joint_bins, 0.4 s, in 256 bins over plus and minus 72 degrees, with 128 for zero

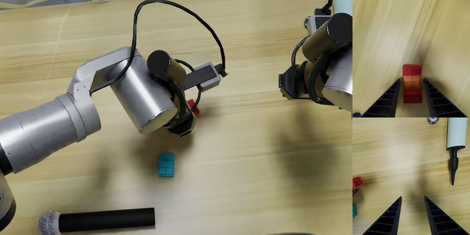R joints -54 -71 51 -114 -66 80 -27, 378 -266 151, 24 -3 -97, -12 -99 0, 44. L joints -68 22 -73 -69 65 56 94, 404 -49 22, 13 -32 -94, -93 -38 0, 46. Camera 153 -8 892, 27 -3 -96, -11 -99 0

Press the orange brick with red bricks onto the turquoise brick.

128 128 128 128 128 128 128 111 129 127 128 131 128 126 129 4
